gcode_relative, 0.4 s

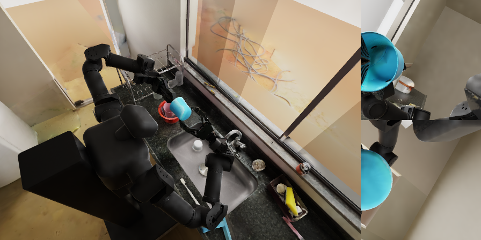R 298 -25 514, -36 81 47, 81 2 58, 65. L 296 52 520, 1 -100 0, -50 -1 -87, 0. Camera -12 -460 1181, 33 49 -81, 83 -56 0

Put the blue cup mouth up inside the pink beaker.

T1 G91 G1 X0.0 Y0.0 Z0.0 A0.0 B0.0 C0.0 S25.2
T2 G91 G1 X-0.8 Y-20.7 Z1.0
